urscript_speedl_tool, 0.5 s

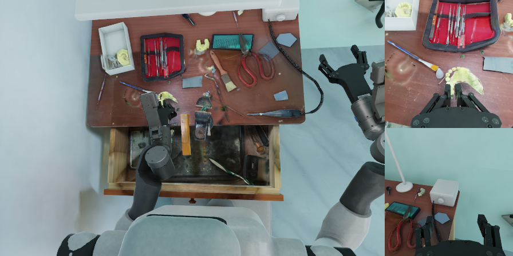R 264 748 293, -24 25 94, 97 1 25, 72. L -231 926 226, -14 61 78, 98 0 18, 8. Camera 973, -14 98 15, 99 14 0

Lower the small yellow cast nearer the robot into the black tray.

speedl(in_tool([0.000, 0.000, 0.000, 0.00, 0.00, 0.00]), a=5) # right
rq_move(0) # right
speedl(in_tool([-0.080, -0.052, -0.096, 0.00, 0.37, 0.00]), a=5) # left
rq_move(255) # left
